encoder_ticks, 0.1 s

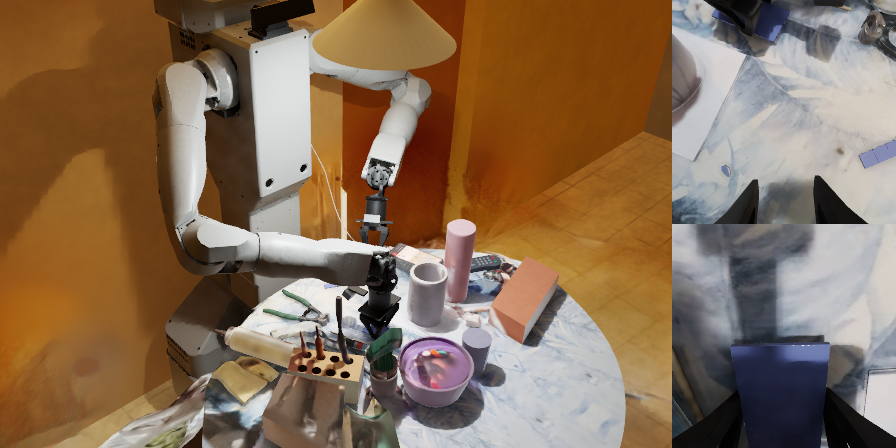R joints -57 -29 90 87 44 38 66, 524 -17 16, 1 2 -100, -21 98 2, 49. L joints 9 62 -51 -130 51 46 -12, 365 112 112, 38 -44 -81, -78 -63 -2, 33. Camera 1480 -1027 1298, -61 55 -56, 67 74 0
1397,1713,3077,3033,2547,2475,2798,49,2150,2751,1470,568,2625,2571,1915,33

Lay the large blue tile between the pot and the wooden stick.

1397,1713,3077,3033,2547,2475,2798,64,2197,2756,1418,573,2550,2583,2011,34
